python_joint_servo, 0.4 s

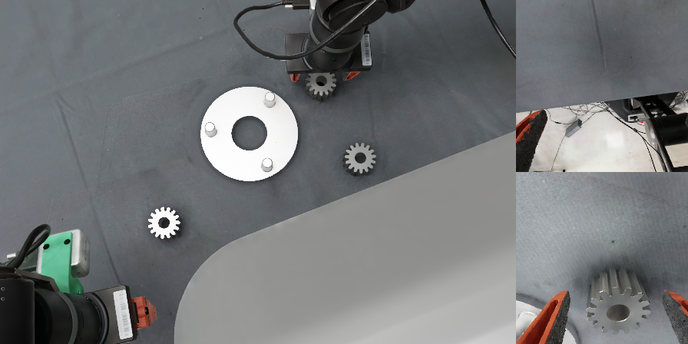R joints 20 150 -70 -23 -86 103, 389 -138 32, 0 0 -100, -37 -93 0, 65. L joints -35 129 -21 3 88 -97, 189 224 172, -10 -3 -100, -18 -98 4, 99. Camera 175 51 770, 17 -7 -98, -40 -92 0
right.servo_j([0.342, 2.622, -1.224, -0.394, -1.508, 1.794])
right.gripper.move(0.065)
left.servo_j([-0.616, 2.246, -0.374, 0.046, 1.544, -1.690])
left.gripper.move(0.099)

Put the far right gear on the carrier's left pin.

right.servo_j([0.327, 2.623, -1.228, -0.402, -1.502, 1.787])
right.gripper.move(0.064)
